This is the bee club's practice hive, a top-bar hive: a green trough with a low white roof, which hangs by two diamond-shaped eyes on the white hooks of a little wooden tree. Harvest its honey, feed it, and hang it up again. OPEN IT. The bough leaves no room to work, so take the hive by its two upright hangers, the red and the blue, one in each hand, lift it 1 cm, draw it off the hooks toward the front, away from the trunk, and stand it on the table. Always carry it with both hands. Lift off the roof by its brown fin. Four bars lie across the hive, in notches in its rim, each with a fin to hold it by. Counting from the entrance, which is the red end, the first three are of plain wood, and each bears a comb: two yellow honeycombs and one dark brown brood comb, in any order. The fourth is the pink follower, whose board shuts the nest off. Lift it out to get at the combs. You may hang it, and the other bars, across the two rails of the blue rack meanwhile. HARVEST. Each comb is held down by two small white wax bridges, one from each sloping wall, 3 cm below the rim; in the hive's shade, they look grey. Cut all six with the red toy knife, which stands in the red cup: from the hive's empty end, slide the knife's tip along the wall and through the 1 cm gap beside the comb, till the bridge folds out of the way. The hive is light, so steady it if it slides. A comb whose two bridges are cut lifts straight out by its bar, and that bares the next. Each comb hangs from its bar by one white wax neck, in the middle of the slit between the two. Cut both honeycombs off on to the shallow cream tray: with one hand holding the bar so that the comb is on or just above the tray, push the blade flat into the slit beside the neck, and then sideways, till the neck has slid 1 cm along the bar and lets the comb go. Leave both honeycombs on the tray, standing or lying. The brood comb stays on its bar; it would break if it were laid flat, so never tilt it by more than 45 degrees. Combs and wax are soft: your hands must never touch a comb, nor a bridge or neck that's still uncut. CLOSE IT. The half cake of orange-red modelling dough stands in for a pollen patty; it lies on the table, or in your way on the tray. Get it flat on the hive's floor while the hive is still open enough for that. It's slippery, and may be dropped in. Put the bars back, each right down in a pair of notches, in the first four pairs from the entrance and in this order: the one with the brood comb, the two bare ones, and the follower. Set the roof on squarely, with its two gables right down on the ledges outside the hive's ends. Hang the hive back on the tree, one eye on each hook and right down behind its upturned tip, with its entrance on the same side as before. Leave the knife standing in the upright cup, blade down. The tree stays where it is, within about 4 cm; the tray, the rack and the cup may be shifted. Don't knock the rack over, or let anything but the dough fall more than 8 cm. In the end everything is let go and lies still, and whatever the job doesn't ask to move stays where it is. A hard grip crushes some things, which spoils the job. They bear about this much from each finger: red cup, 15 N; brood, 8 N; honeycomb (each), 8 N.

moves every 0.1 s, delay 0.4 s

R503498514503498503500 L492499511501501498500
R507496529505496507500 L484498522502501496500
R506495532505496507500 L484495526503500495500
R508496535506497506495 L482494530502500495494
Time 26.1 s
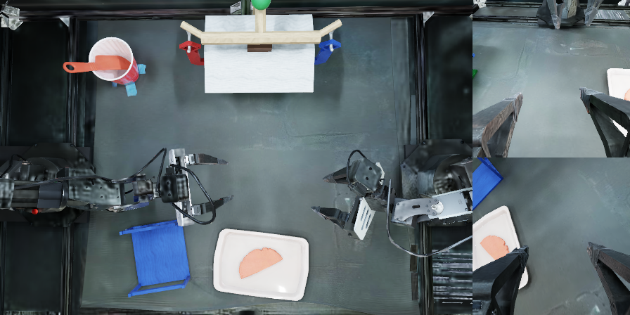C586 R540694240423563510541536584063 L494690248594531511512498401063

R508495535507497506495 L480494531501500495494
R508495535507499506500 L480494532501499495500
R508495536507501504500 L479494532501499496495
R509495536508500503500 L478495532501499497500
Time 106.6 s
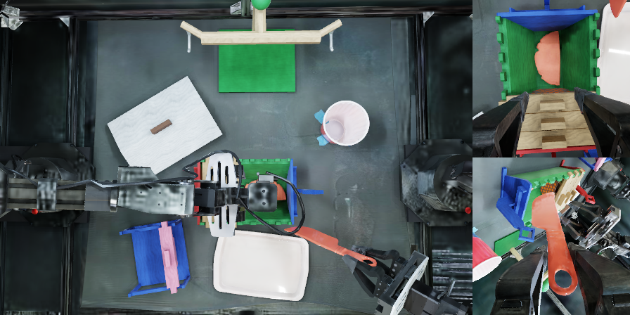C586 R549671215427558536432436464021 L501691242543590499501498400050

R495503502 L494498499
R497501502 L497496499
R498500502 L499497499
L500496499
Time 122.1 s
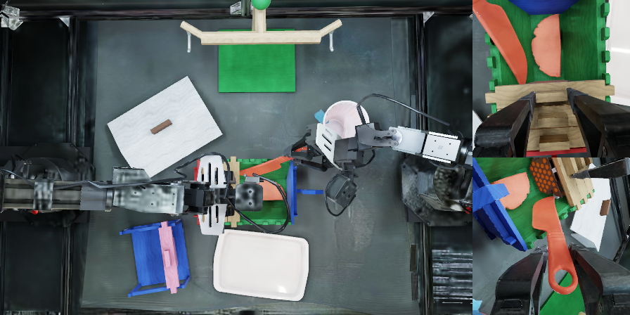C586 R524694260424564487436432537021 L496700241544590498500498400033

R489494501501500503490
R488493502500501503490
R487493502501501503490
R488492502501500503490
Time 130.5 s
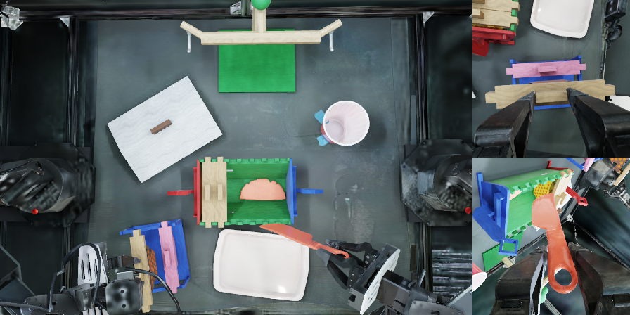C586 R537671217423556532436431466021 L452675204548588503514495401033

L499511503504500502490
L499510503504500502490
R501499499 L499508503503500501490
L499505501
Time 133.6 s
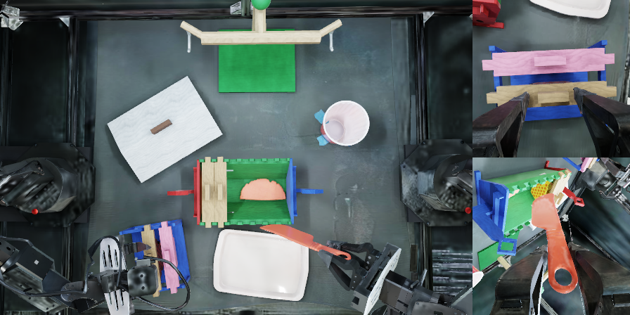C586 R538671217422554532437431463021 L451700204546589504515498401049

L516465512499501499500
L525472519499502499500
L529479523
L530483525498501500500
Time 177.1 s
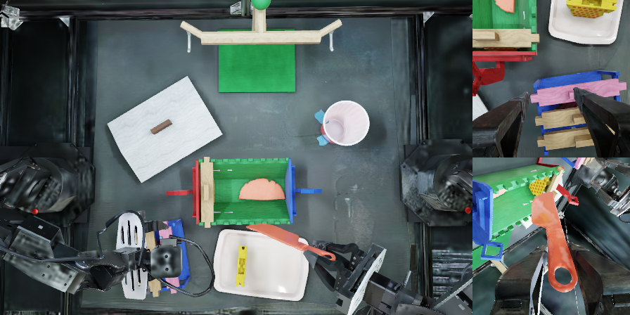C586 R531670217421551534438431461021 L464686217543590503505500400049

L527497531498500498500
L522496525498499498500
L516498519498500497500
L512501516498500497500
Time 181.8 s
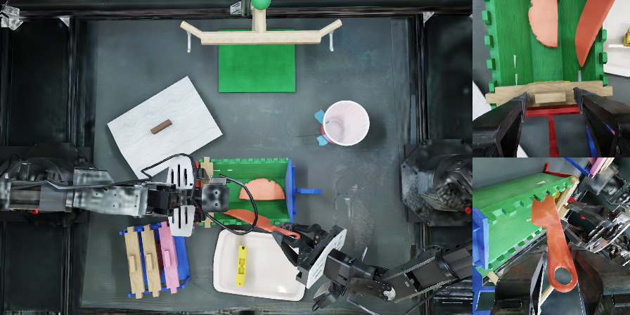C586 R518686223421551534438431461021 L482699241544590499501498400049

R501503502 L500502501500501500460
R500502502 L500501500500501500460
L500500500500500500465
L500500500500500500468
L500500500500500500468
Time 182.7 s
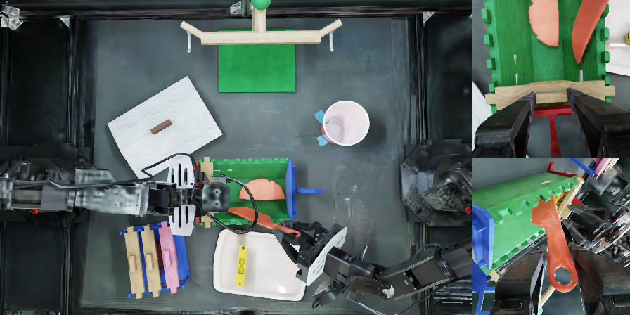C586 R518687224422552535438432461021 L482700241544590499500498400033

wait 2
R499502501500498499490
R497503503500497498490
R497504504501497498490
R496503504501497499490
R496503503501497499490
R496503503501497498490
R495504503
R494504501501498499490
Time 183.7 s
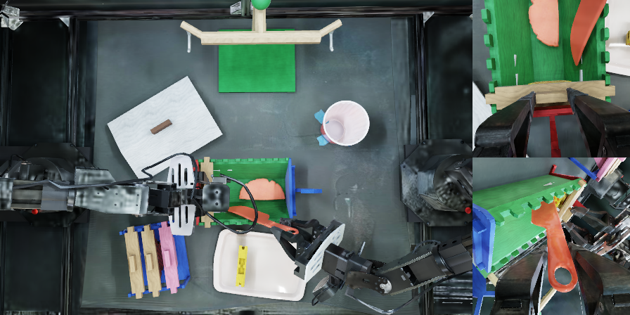C586 R517689225422553532438434459021 L482700241544590499500498400033

R495503500
R493501499
R491499498500499501490
R491497498
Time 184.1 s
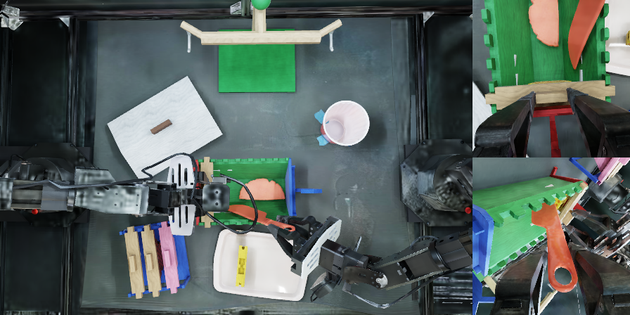C586 R516690226422554531437435457021 L482700241544590499500498400033

R491496497
R490495496
R491495496499500502490
R490495497
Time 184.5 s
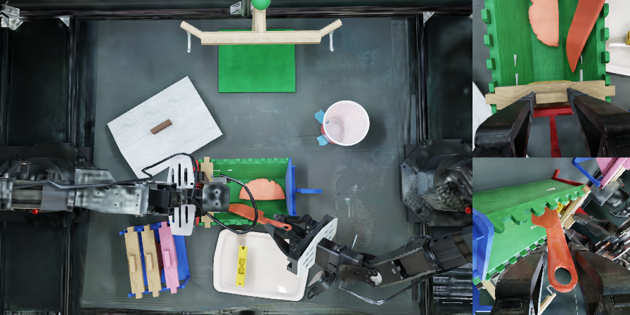C586 R514692226422555531438436455021 L482700241544590499500498400033

R489494497499499502490
R490495497
R491495498
R490496496
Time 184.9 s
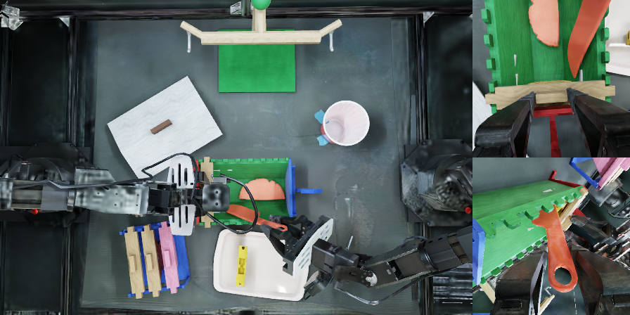C586 R512692226422554531438436455021 L482700241544590499500498400033

R491495496499500502490
R490495496
R490496496
R490495497
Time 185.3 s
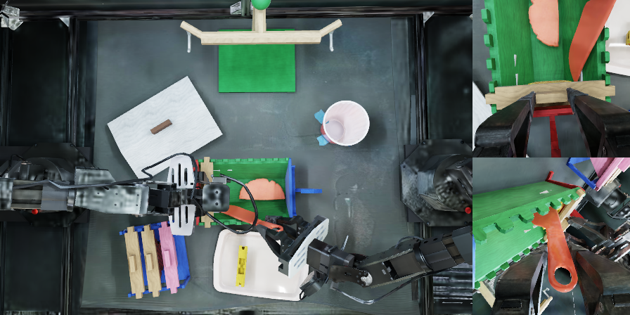C586 R510692226421554530438435455021 L482700241544590499500498400033

R489494495499499503490
R489495495499499503490
R490494495499499503490
R492493494499499503490
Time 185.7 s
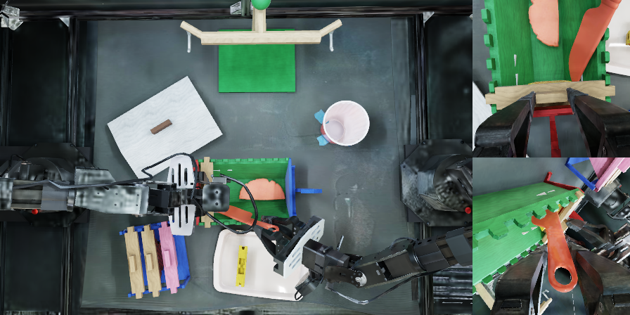C586 R508692226422554531438435456021 L482700241544590499500498400033

R494492494
R495492494
R495492494
R495491494
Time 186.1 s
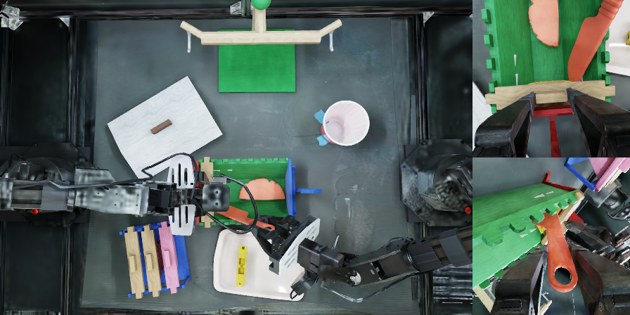C586 R506693226421553531438435456021 L482700241544590499500498400033

R497493496
R499496496
R499497497
R499497497
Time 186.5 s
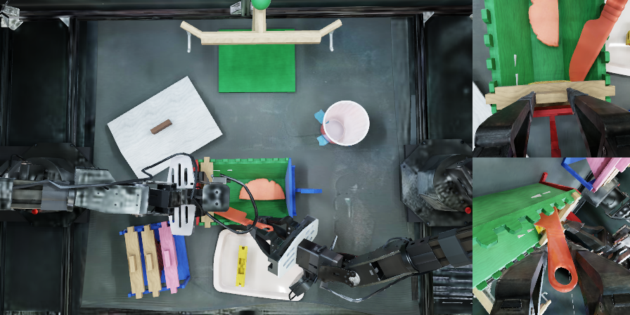C586 R505692225420552530439434456021 L482700241544590498500498400033

R499497497
R500498497
R500498497
R500497497
R500498498
R500498498
R500498499
R500499498
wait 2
R508498499500499499490
R517497499500499497490
R525498500501500495490
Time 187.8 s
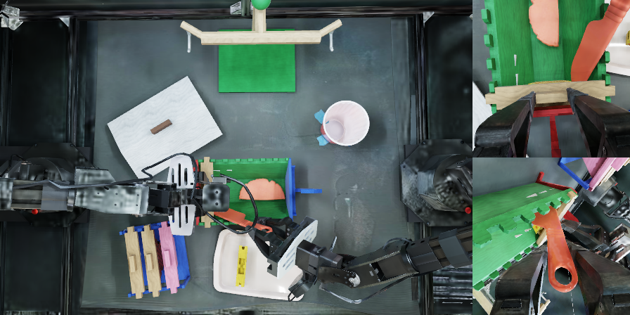C586 R505692225420552530440433456021 L482700241544590499500498400033

R528501503501501494490
R528493510497504493490
R526485515493506492490
R518485528487508492490
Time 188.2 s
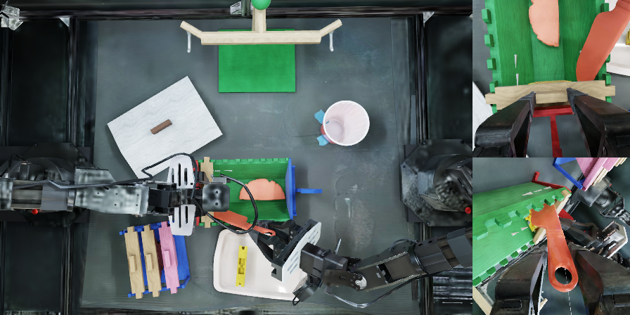C586 R507688223419552528441433455021 L482700241544590498500498400033

R510489537482509492490
R502493546479510492490
R499497549477510493490
R499502548476510495490
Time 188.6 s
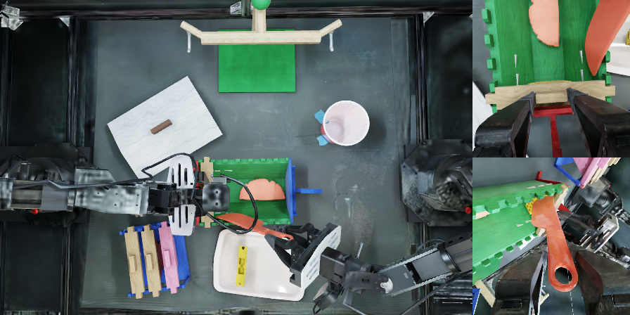C586 R516680223423559523437433459021 L482700241544590498500498400033

R500506547475510496490
R501511546475510497490
R503514546474511499490
R504520541474511500490
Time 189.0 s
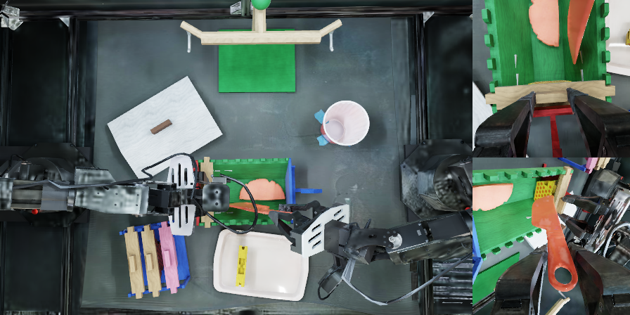C586 R516676235428568514431431476021 L482700241544590498500498400033

R506525535477511499490
R506526528479510499490
R506529521482509498490
R506530516485508498490
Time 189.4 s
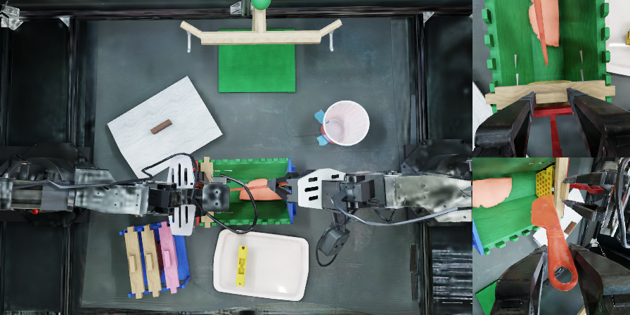C586 R515675248429570500430429496021 L482700241544590498500498400033

R506530512488507497490
R506527511489507497490
R506526511490507496490
R507526511490506496490
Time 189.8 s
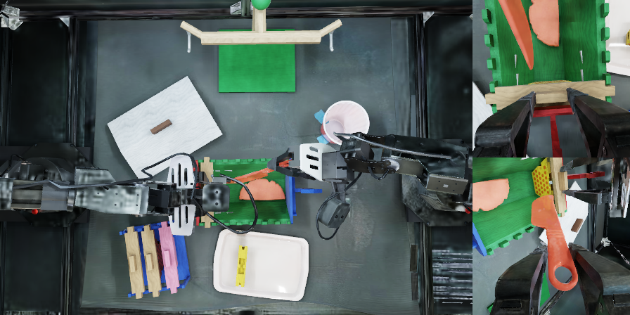C586 R515679255426566490433427513021 L482700241544590498500498400033

R507526512491506496490
R507525511491506497490
R507523509492506496490
R507519508493505496490
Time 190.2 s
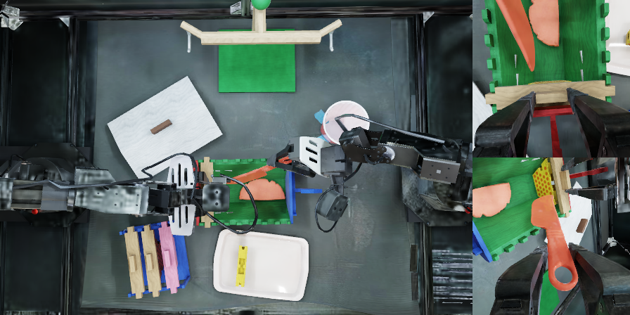C586 R515682256425565486434427519021 L482700241544590498500498400033

R507518507495504496490
R507518508495504495490
R506517507495504495490
R506517508496504496490
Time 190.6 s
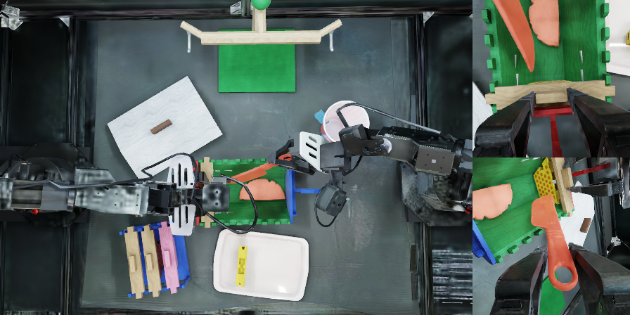C586 R515684257424564485435428523021 L482700241544590498500498400033

R505513506497503497490
R503508503498502498490
R502504501
R501502500
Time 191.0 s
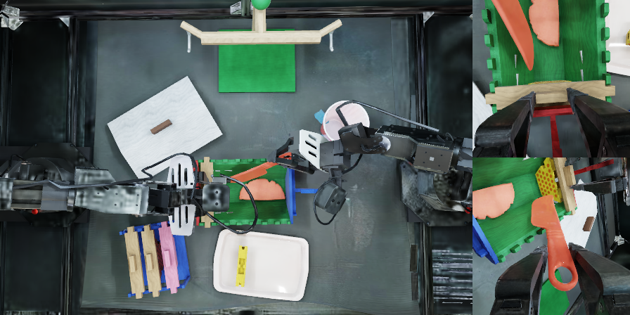C586 R516687258425565485434430526021 L482700241544590498500498400033

hold
hold
hold
hold
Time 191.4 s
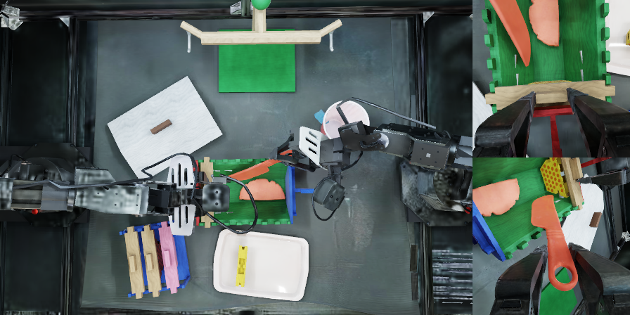C586 R517689259426566485433431528021 L482700241544590498500498400033

R499502501500501501490
R498506501499502502490
R498505502
R497505502500501503490
R496506502500501503490
R497504501
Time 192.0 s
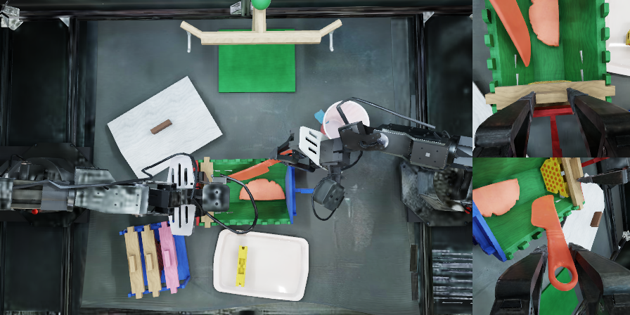C586 R517689259425565486434431529021 L482700241544590498500498400033

R495503502
R493502502
R494501501
R491497502501500502490
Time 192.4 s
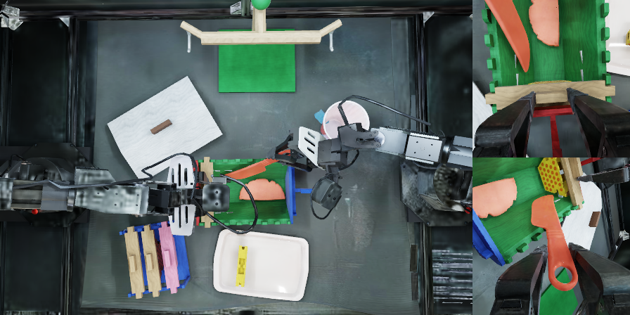C586 R515691259423563486436429530021 L482700241544590498500498400033

R489495501501500503490
R491495501
R490493501
R489493501
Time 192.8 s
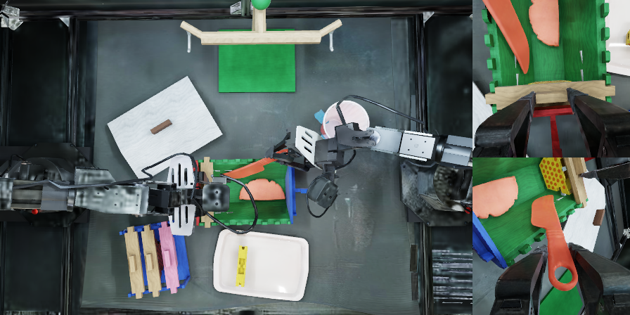C586 R515693260424563486436430531021 L482700241544590498500498400033

R490493500
R490493501
R488493501
R490493501501500502490
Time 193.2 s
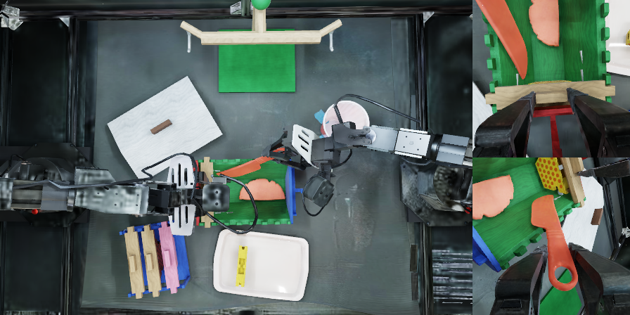C586 R513694260423563487437429532021 L482700241544590498500498400033

R490494501501500503490
R489494501501500503490
R490494501
R490495502
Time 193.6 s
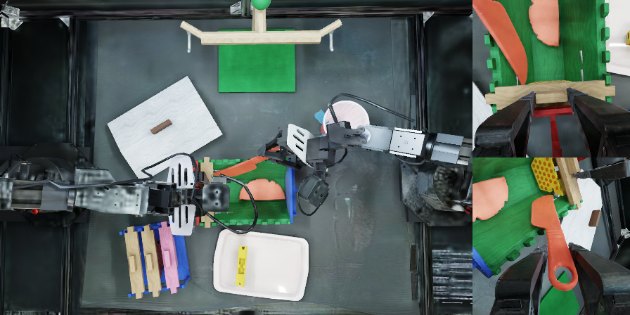C586 R511693261423562487437429532021 L482700241544590499500498400033

R488494502
R489493502502500503490
R488493502502500503490
R487491504501500503490
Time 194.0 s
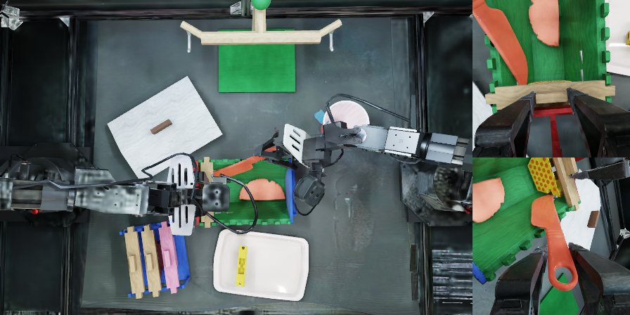C586 R509694261423562487438429532021 L482700241544590499500498400033

R488490504501500503490
R491489504501500503490
R492489503501500503490
R493489504501501503490
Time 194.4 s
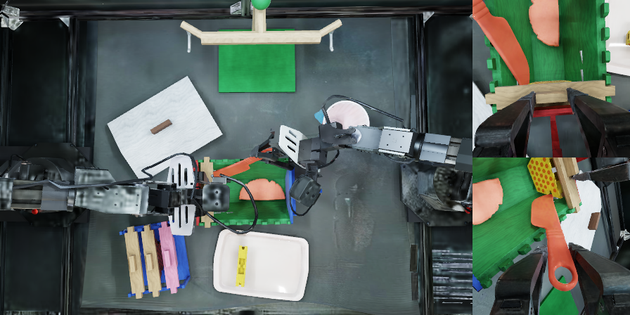C586 R507695260423562487437429531021 L482700241544590499500498400033

R494490503501501503490
R495491503
R496492503
R497494503
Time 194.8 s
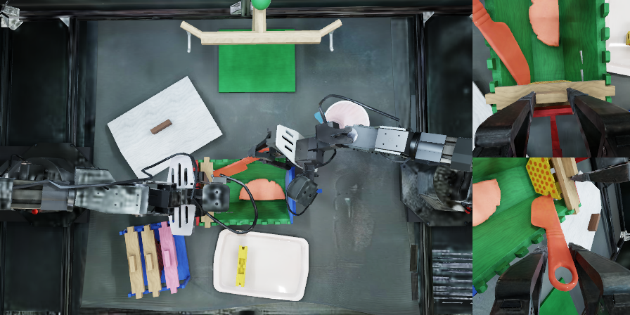C586 R506695261422562486438428531021 L482700241544590499500498400033

R499496501
R499496502
R499496502
R499496501
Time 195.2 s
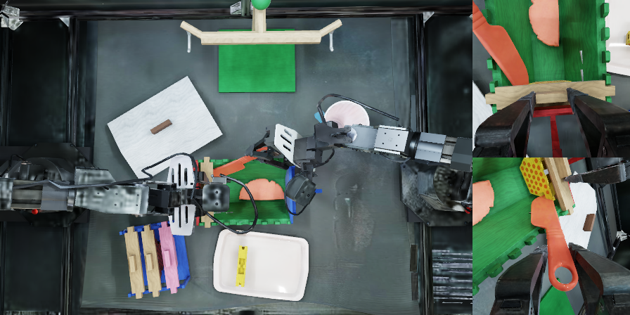C586 R504694261422561487439427531021 L482700241544590499500498400033

R499497502
R499497501
R499497501
R499498501
R499498500
R499498500
R508497500
R516497499500501499490
R524498498
R528502495499499496490
R528498496499498495490
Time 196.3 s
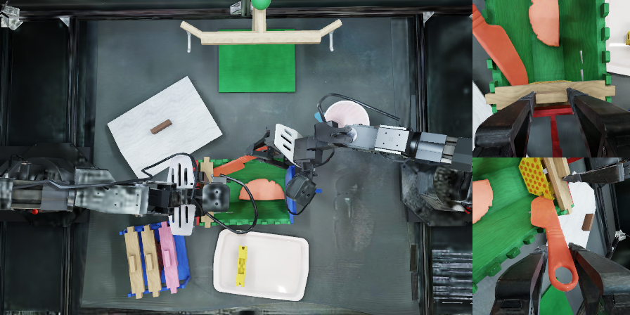C586 R504693261421560488439427531021 L482700241544590499500498400033

R527497496500497494490
R520500496500497495490
R518504496500497495490 L501498499
R517505496500497495490 L502497500
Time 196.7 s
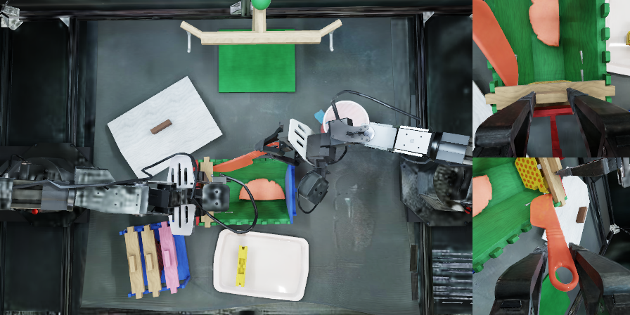C586 R510688263420559490441426533021 L482700241544590499500498400033

R516506497500497495490 L503496500
R514508496499497495490 L504496499
R512510496499498495490 L504495500
R511511496499498495490 L504495499
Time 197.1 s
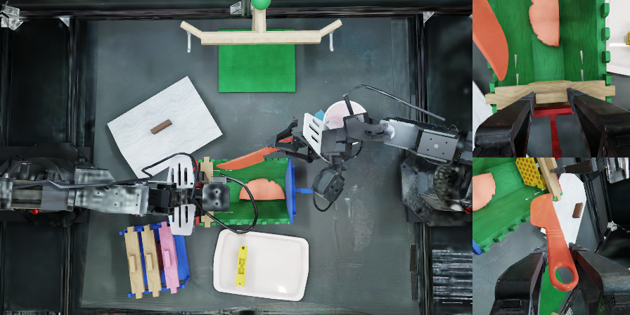C586 R515682264420560490441426533021 L482700241544590499500498400033

R508514494499498495490 L504492499
R506515494499498495490 L503489499
R505516494499498496490 L502487499
R504515494499498496490 L502487500
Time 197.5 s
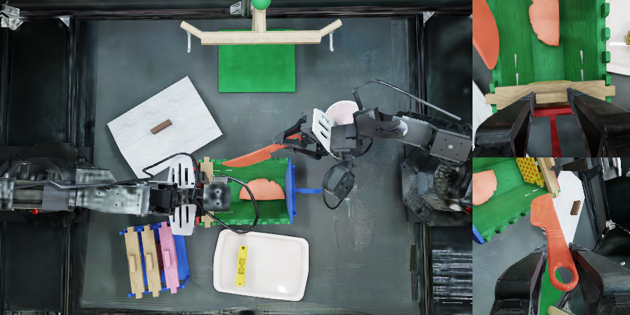C586 R518679266421560490440426532021 L482700241543590499500498400033

R504516493499498496490 L503488500
R505517494499498495490 L503490500
R504515494499499496490 L504491500
R503511496499499497490 L504491499
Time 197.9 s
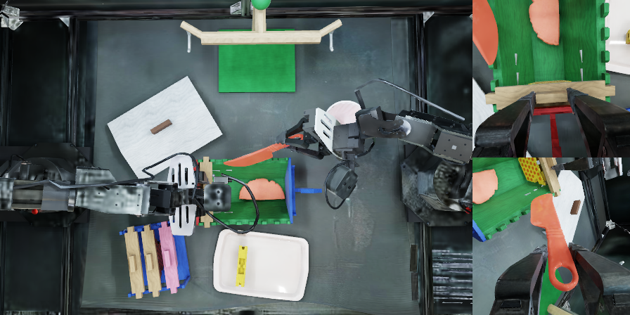C586 R519678266421560490440426532021 L482699241542591499500498400033

R501507495 L504491499
R500503497 L503494499
R500501498 L502496499
L501498499
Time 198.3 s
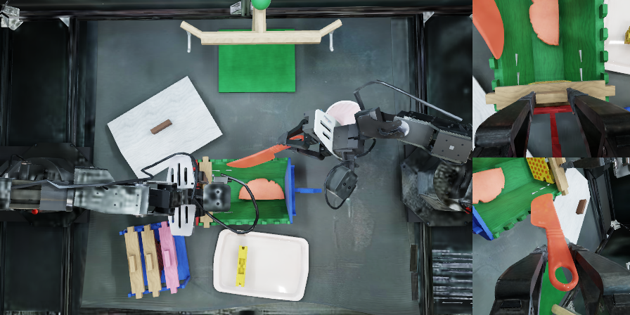C586 R520681265423562489438428532021 L482697241542591499500498400033

L500499499
hold
hold
R505493501494506499490 L501493500
